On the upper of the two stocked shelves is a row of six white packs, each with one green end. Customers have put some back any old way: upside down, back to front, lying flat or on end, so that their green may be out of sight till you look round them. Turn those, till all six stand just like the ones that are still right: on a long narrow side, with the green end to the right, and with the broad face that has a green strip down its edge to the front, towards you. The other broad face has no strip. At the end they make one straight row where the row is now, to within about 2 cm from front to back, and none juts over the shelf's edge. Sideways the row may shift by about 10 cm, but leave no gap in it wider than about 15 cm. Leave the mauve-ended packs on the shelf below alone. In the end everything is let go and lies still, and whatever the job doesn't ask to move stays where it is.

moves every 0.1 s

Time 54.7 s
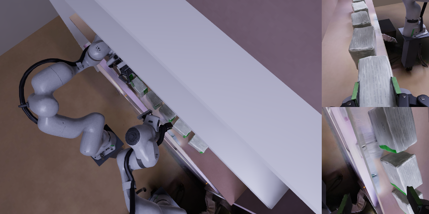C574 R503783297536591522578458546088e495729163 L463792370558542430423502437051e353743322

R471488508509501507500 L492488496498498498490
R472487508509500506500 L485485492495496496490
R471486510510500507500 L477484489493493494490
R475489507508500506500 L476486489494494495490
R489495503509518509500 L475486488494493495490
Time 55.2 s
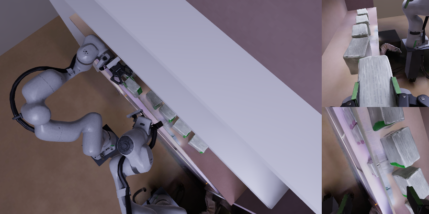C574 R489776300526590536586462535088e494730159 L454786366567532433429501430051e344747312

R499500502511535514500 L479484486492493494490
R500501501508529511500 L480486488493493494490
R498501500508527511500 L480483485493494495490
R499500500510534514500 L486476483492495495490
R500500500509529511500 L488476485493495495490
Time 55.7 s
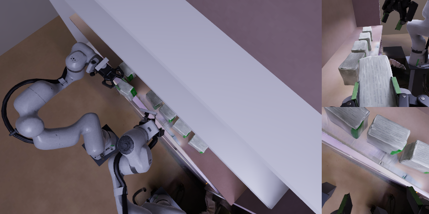C574 R489777301526590536595483474088e488731159 L445777359577516438437497422051e337753298

R499500500509530512500e480505498 L489476484494495496490
R499500500512538515500 L495471482493496496490
R500500501509529511500 L500474485494498496490e493511483
R498501501509530511500 L499489494481497511490e505496489
R499500500512541517500 L500499500466497525490
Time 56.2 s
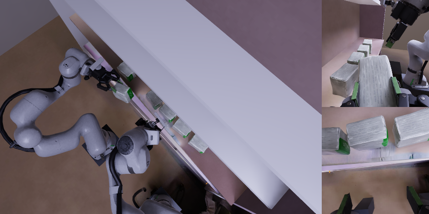C574 R489777301526590536569509428088e480734158 L442768353580507441443481420051e334756287

R501499500514547518500 L501497501462497529490
R498499500514547518500 L500496500462497529490
R486492504511526514500 L498495499465497526490
R473485508510506509500 L498496499469497523490
R473483508509499506500 L499496500476497518490
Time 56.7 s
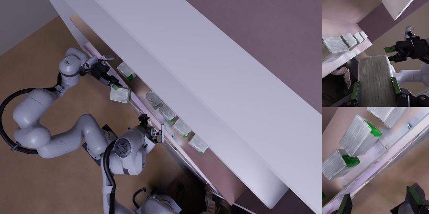C574 R482773303521588543512541410088e471738157 L442769354580508441478412459051e348743285

R475486506509500506500 L500496500477498517490
R473485509510501507500 L500496500473498519490
R472484509510500507500 L500497500475498518490
R472484508509500506500 L500496500475498519490
R472482510510500507500 L498496499473498520490
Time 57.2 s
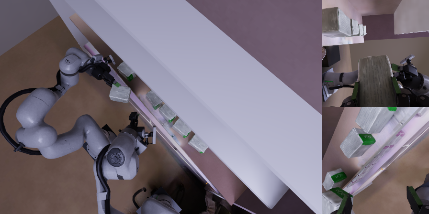C574 R469765307512581557505557418088e470740153 L442769354580508440513401505051e356738283

R474483509510500507500 L499496500476498518490
R471478510511500508500 L500478490483498507490
R467473512513501509500 L500460480487498498490
R465467514515501510500e493504499 L495454475486500494490
R468466514515500510500 L492462477484502495490
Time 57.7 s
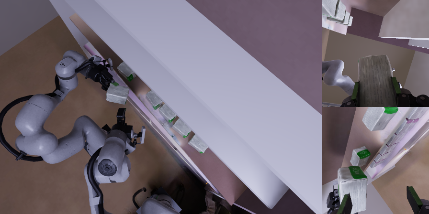C574 R452751313500567575494574433088e469741152 L441755346580494441520409535051e356740276

R479469513512500508500 L493473485485504496490
R485476511509500506500 L494481491489504497490
R489481509506500505500 L493488494492503497490
R490484508505500504500 L493489495494503497490
R494488505504500503500 L495492496496502498490
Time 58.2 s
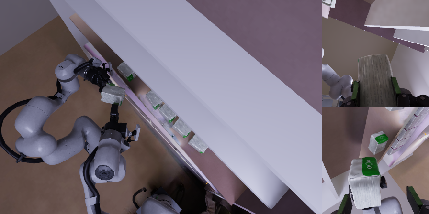C574 R446740317495556583487582444088e468741153 L439748342576481438518415549051e355741274

R495491506503500502500 L497495498
R495494506503500502500 L499497500
R495494507503500502500 L499497499
R495494506502500502500 L499497499
R495494505502500502500 L499498499
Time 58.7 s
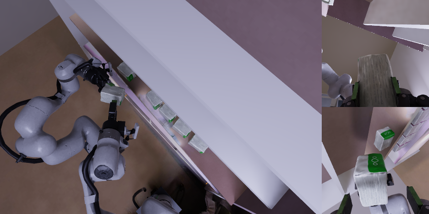C574 R444737320494551586484584448088e467741154 L438747342576480438518415550051e355741274

R495493505502500502500
R496494505502500502500
R497496504
R498497502
hold
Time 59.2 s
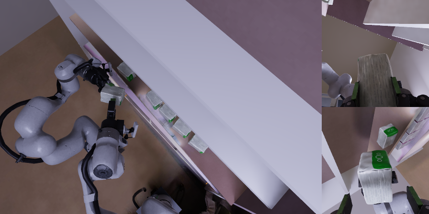C574 R443736321493550587483585450088e467740156 L438747342576479438518415550051e355742274

hold
hold
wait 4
R503505509500498502500
R505510517499496503500
R506509516500496502500
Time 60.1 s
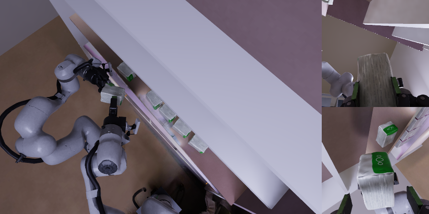C574 R444738326489550586482584449088e469738159 L438747342576479438518415550051e355742274

R501505511
R496504506
R498507510
R501505511
R499503508
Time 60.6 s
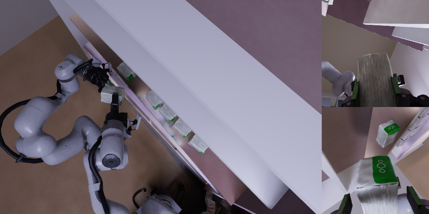C574 R443741330488550586482584449088e471735163 L438747342576479438518415550051e355742274

R499502505
R500503507
R501503507
R500502505500500500460
R500501503500501500460
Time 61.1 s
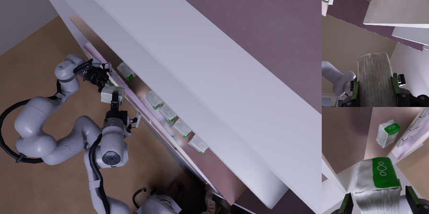C574 R443742333488550586482584449080e471735166 L438747342576479438518415550051e355742274

R500500501500501499460
R500500501500500499460
R501499500500500500460 L499500501500500500537
R501500500500500500460 L499500501500500500537
R501500500500500500460 L499500501500500500537
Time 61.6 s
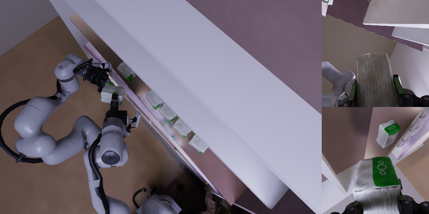C574 R443742333488550586482584449051e470735166 L438746342576479438517415550063e354742274

R501500500500500500460 L499501501500500500529
R500498500500500500460 L500501500500500500521
R500498500 L501502500500500500512
hold
hold
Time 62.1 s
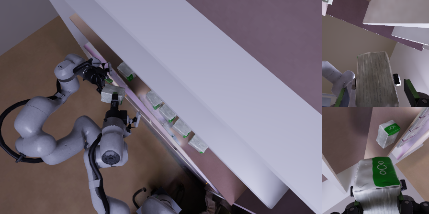C574 R443742333488550586482584449051e470735166 L438746342576479438517415550088e354741274

hold
hold
hold
L492502506
L484504513
L478505517
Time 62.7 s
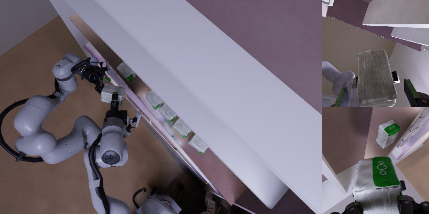C574 R443742333488550586482584449051e470735166 L434748346576479439517415550088e355741276

L480505517
R509508506497503501490 L489503510
R519517511493506503490 L495501503
R523522519492507503490
R518521521493506503490
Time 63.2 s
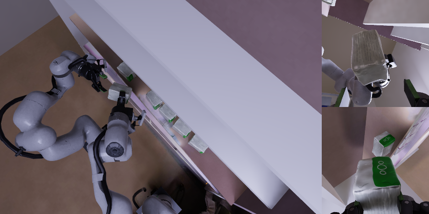C574 R450749338493557582474578443051e470734171 L430749349576479438517415550088e355739281

R515522521493507503490
R510515514495505501490
R510516514496504501490
R511521514494506503490
R517529519492508504490
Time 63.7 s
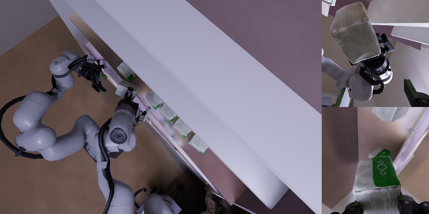C574 R458760346499566575464570438051e470732181 L430749349576479438517415550088e355740280

R510516514496505502490
R504517513495505503490
R504525514493507504490
R509530519491508504490
R509527521492509504490
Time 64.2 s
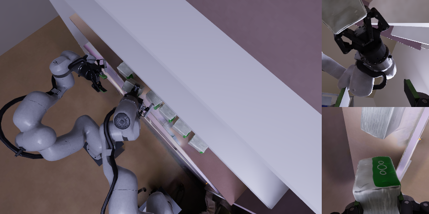C574 R463772354503575566452559435051e471732193 L430749349576479438517415550088e355740280

R504528519491510504490
R502527518492509504490
R503527518493508505490
R503529517492508505490
R501527514493506504490
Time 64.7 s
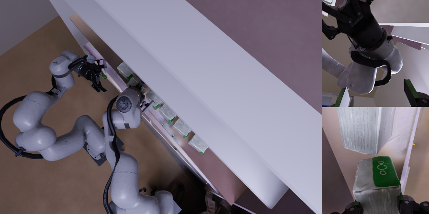C574 R466787362507584554437546437051e471735208 L430749349576479438517415550088e355740280

R500522512495505502490
R498520509496504503490e488512516
R500519506497502502490
R501515505498501501490
R498507501
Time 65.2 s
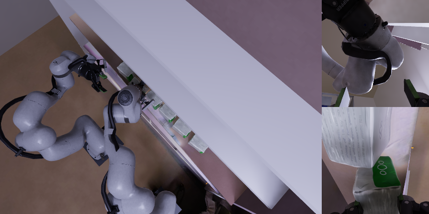C574 R466795366507587549433541438051e466739215 L430749349576479438517415550088e355740280

R498504500
R502503503500499500537
R505504505500499500537
R508504508500500500537
R508504507500500500529
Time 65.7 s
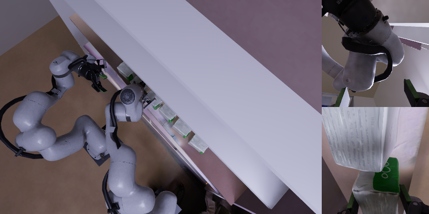C574 R469796368507587549433541438067e467740216 L430749349576479438517415550088e355740280

R506503507500500500520
R507503507500500501511
R501489499
R494476491
R491479489
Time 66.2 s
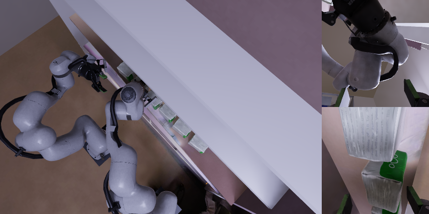C574 R469789368506587550432540438088e467740216 L430749349576479438517415550088e355740280

R489484489499502498500e492500492
R486485491500504495500
R482483490500503496500
R484483490499500499500
R491485493
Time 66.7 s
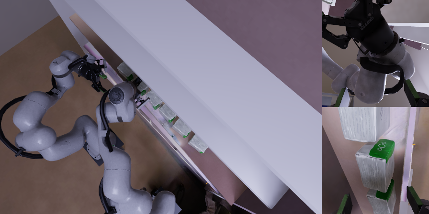C574 R462781364511586550432543440088e464740213 L430749349576479438517415550088e355740280

R484482492499498502500
R485486492
R494493495
R495495495 L498500501
R493495495499499501500 L496501501
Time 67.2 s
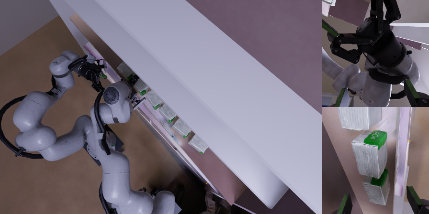C574 R457774362509587549433542439088e465739212 L430749349576479439517415550088e355740280

R493494496 L495501502
R496495497 L495500502
R496497497 L495500502
R495498497 L496500502
R495497497500499500500 L495500502
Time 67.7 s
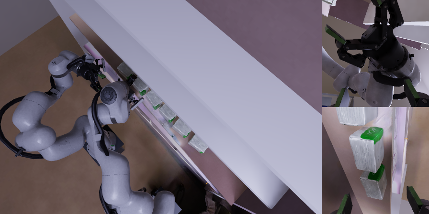C574 R454771360508587549433541438088e465739211 L428749350576479439517415550088e354740280

R497498497 L497500502
R499500498 L498500502
R500502498
R500502499
R500502499
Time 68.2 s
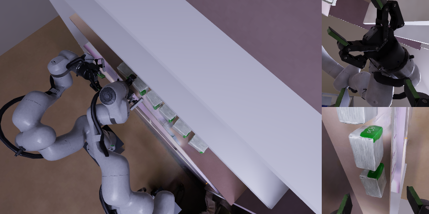C574 R453770360507587550433541438088e465739211 L427749350576479439517415550088e354740281

R500502499
R500502499
hold
hold
hold
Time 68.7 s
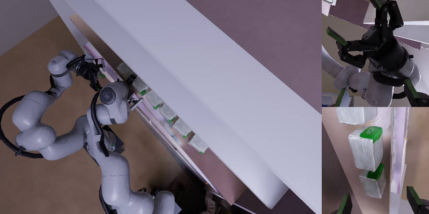C574 R453770360507587549433541438088e465738211 L427749350576479438517415550088e354739281

hold
hold
hold
hold
hold
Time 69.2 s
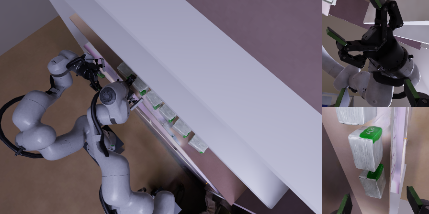C574 R453771360507587549433541438088e465738211 L427749350576479438517415550088e354739281

hold
hold
hold
hold
hold
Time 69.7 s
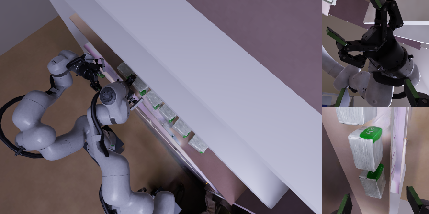C574 R453771360507587549433541438088e465738211 L427749350576479438517415550088e354739281

done
